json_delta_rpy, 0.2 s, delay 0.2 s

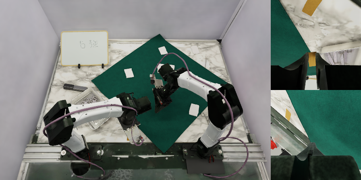R 199 -76 85, -23 52 -82, 32 -76 -57, 0. L 144 89 90, 0 2 -100, -47 88 1, 17. Camera -172 45 946, 49 -1 -87, -1 -100 1

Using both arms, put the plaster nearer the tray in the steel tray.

{"right": {"position": {"x": 0.3, "y": -0.4, "z": -0.3}, "rotation": {"roll": -0.1, "pitch": -0.1, "yaw": 0.0}}, "left": {"position": {"x": 18.5, "y": 24.7, "z": 0.3}, "rotation": {"roll": 0.0, "pitch": 0.1, "yaw": 16.4}, "grip": 0.15}}
